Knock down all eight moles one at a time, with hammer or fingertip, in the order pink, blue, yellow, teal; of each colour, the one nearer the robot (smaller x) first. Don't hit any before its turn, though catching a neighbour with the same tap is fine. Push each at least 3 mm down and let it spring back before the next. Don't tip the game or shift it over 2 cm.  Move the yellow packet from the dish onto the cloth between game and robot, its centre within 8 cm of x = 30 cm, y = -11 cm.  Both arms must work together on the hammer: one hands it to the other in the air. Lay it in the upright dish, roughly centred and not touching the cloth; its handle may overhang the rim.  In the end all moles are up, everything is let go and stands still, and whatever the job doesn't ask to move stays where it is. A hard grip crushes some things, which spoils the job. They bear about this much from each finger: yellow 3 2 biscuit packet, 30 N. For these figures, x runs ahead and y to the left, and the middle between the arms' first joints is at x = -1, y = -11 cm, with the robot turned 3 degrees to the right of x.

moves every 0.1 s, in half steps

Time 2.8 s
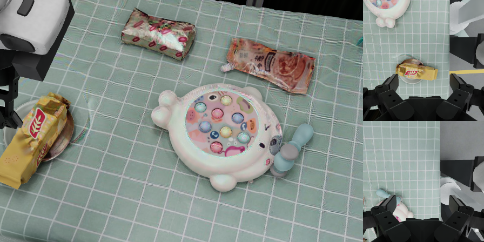C564 R575634291500600496474496403085e544546180 L455632326500600499473499404085e424547212

R493506506500494500487
R484512510500488500487
R463526525500474500478
R443540538502462502487
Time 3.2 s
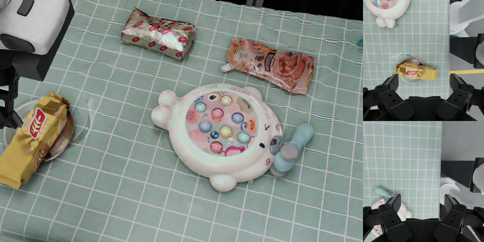C564 R573635292500600496480496402066e545546181 L455632326500600499473499404085e424547212

R446538535502466502488
R439546537502466502485
R433550540502464502487
R433550540503464503491
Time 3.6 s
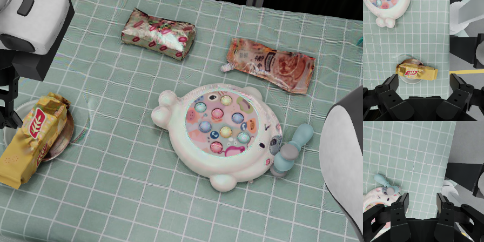C564 R565640298502600497497497400046e548543187 L455632326500600499473499404085e424547212

R427554541503462503487
R425556542501460504487
R431552540501462504490
R427554541501462504487
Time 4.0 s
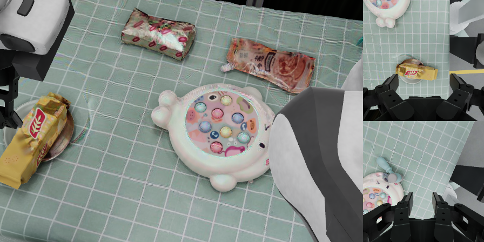C564 R556647304502600497516497401033e551541194 L455632326500600499473499404085e424547212

R426554546501460504487
R430548545501462504487
R427548548501462506484
R423550550501460506487
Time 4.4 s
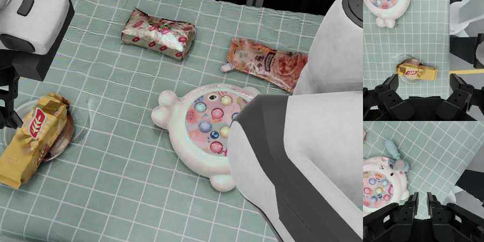C564 R547654309502600498534498406011e551539204 L455632326500600499473499404085e424547212

R429546549501464506491
R425550550501462504493
R423552550501460504494
R429550547501462504500
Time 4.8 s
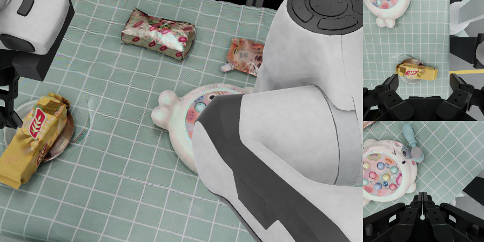C564 R537660316502600499551499414002e551539215 L455632326500600499473499404085e424547212

R432556551501462504500
R436558552501462504500
R442558550500462502500
R459544538500472502499
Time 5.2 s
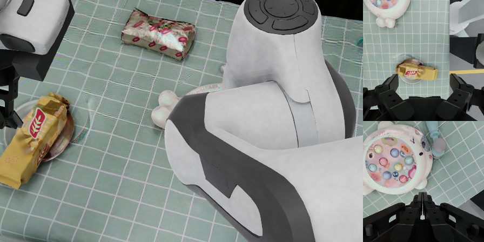C564 R528668321500600500565500424002e550539226 L455632326500600499473499404085e424547212

R469542534500476500499
R478540530502480500499
R480538527502480500499
R481536525502482502499
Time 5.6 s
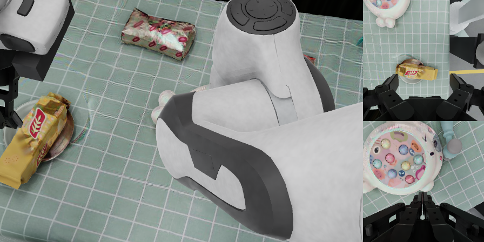C564 R525673325500600500571500430002e549541234 L455632326500600499473499404085e424547212

R482532520502484502499
R484526520502486500499
R487518515502490500499
R489516513502492500499
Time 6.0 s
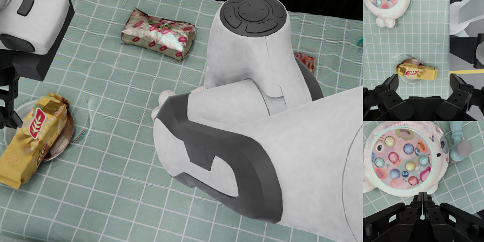C564 R524676327500600499574500433002e548542238 L455632326500600499473499404085e424547212

R491516512502492500499
R492520512502492500499
R492520512502492500499
R492516510502494502499
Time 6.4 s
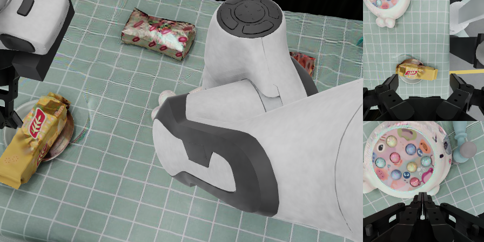C564 R524678328500600499576500434002e548543240 L455632326500600499473499404085e424547212

R494512508
R494506508
R495504505
R495502505
R495504503
R495504503
R495504503
R495504503
R495504503
